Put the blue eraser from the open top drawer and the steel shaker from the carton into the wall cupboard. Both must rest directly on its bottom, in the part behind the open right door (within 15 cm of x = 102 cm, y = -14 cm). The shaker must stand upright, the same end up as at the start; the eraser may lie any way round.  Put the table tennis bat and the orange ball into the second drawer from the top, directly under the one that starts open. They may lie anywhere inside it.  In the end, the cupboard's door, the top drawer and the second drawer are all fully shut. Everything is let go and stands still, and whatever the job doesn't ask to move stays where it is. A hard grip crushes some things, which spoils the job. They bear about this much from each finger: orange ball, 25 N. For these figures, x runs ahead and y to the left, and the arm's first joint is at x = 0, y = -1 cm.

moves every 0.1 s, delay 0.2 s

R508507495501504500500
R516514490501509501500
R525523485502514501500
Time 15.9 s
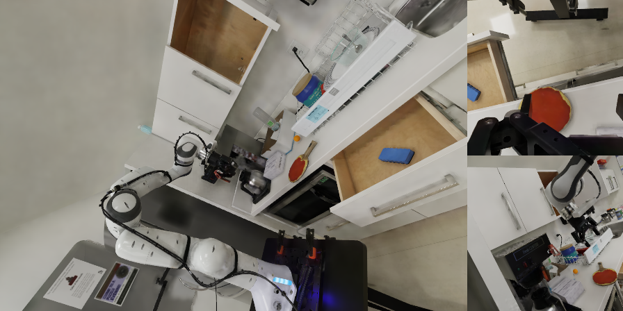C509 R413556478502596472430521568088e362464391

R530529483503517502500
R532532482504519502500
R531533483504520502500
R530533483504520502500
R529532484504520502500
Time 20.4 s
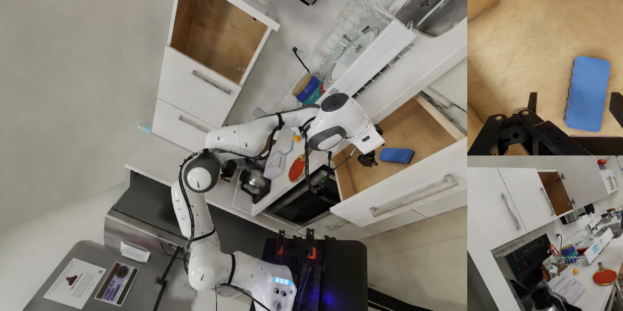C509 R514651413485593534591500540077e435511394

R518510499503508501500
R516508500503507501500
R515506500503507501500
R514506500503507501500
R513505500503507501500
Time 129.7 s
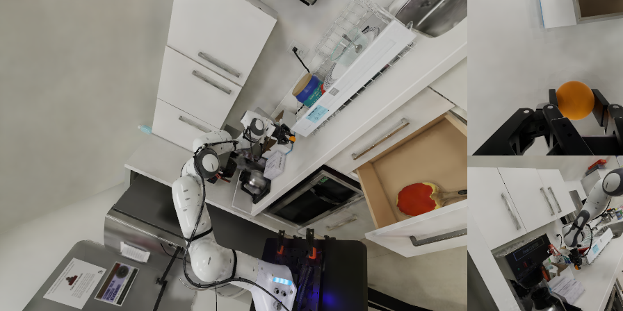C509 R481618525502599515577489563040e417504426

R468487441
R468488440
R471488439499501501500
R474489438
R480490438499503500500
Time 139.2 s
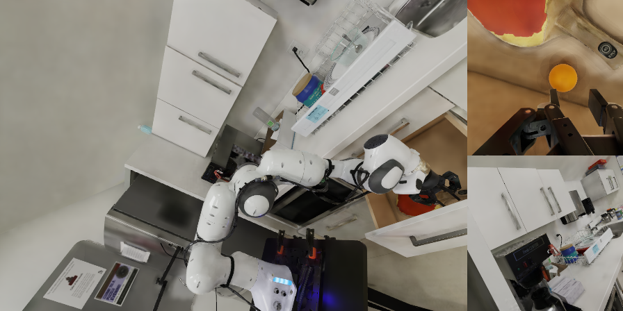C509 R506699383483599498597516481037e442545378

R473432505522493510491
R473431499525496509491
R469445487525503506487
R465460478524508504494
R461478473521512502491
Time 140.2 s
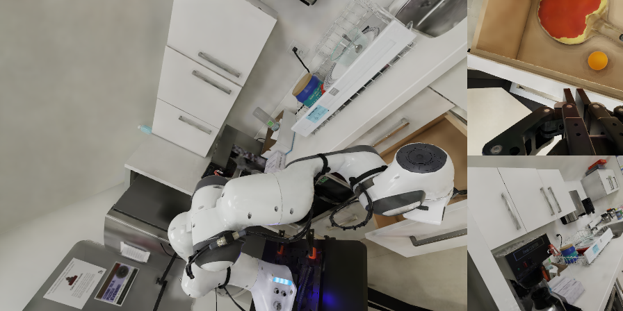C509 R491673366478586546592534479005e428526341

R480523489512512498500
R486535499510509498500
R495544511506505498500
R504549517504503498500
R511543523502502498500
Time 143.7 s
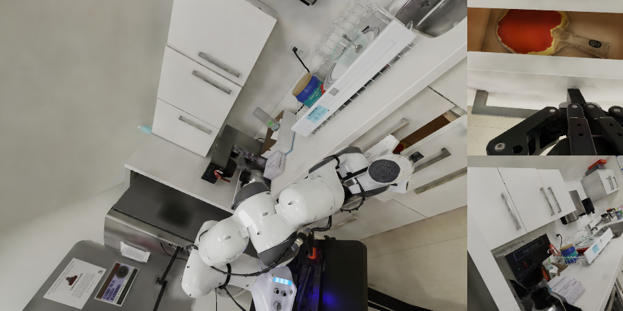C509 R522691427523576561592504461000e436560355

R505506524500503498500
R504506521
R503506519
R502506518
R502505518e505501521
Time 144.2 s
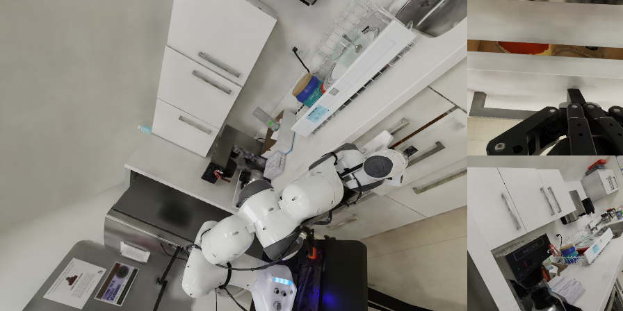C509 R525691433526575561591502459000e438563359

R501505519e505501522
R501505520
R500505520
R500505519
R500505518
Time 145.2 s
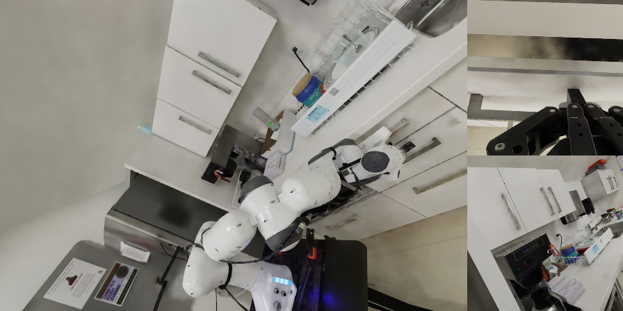C509 R529691438527575561590502457000e439564365

R495505514
R495505514
R495505514
R495505514
R490500505
R486495496
R480486484499499500519
R474478474499499500519
R466468463499498501540
R459460457499498501540
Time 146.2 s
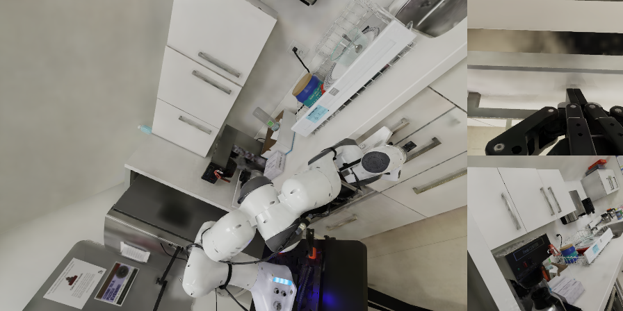C509 R529689435528574560590501456012e438561361

R458461461498497501540
R458466468498497502540
R462478483497497502540
R468488495497497502533
R474496503497497501524
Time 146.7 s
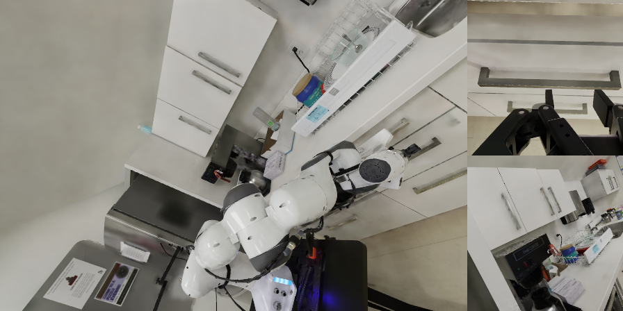C509 R523677420529574561590501456056e435551347

R478500505497498501516
R481502503497498501507
R483502502497499501500
R485502501
R489502499
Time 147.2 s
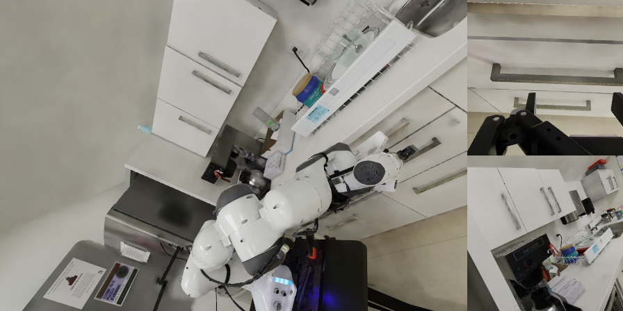C509 R519675421528574561590502457080e434547345

R494501498
R498501499
hold
R502501501
R502501501
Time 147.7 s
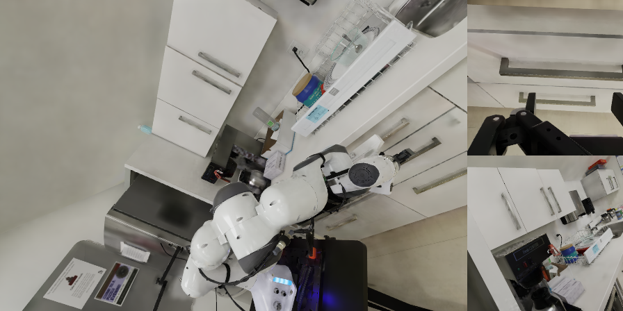C509 R516675420527576560591501458080e434545345

R502502501
R502501500
R502501500
R502501500
R502501500
R502501500
R502501500
R502501501
R501501501
R501501501
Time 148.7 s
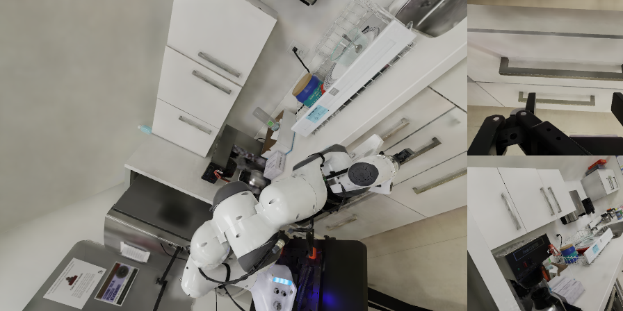C509 R516675420527576559591501458080e434545346

R501501501
R501501501
R500501502
R500501502
hold
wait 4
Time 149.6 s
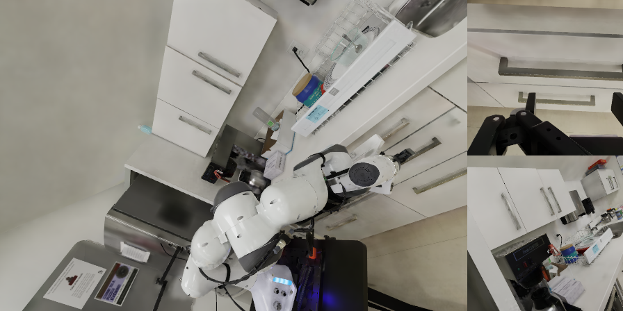C509 R516676420527576560591501458080e434545346

hold
hold
hold
hold
hold
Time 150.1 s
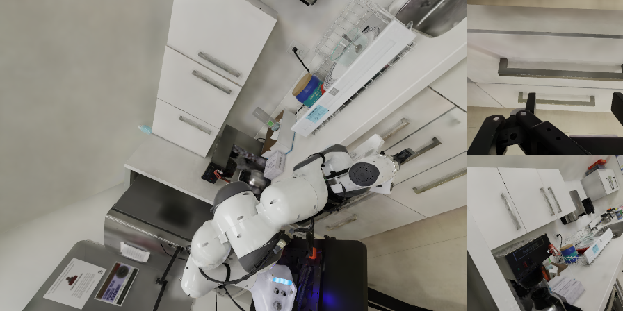C509 R517676420527576560591501458080e434545346

done
